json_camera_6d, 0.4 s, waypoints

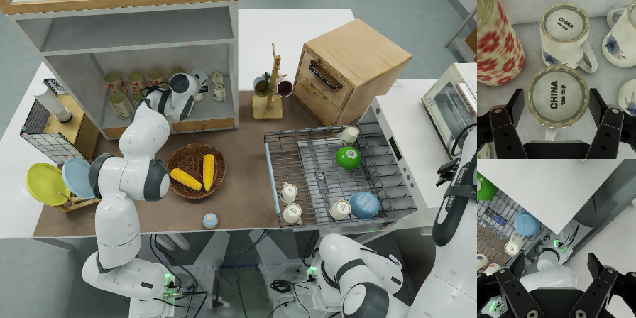R 591 98 700, 0 49 87, 72 61 -34, 88. L -210 -339 1257, 0 -19 98, 100 0 0, 71. Camera 1090, 0 -49 -87
{"right": {"position": [0.591, 0.098, 0.700], "rotation": [0.698, -0.625, 0.350, 0.716, 0.607, -0.345], "gripper": 0.088}, "left": {"position": [-0.210, -0.339, 1.257], "rotation": [0.003, -0.982, -0.189, 1.000, 0.003, 0.000], "gripper": 0.071}}

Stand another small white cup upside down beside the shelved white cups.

{"right": {"position": [0.591, 0.098, 0.700], "rotation": [0.697, -0.625, 0.350, 0.717, 0.606, -0.345], "gripper": 0.088}, "left": {"position": [-0.187, -0.231, 1.152], "rotation": [0.180, -0.964, -0.194, 0.972, 0.205, -0.114], "gripper": 0.070}}
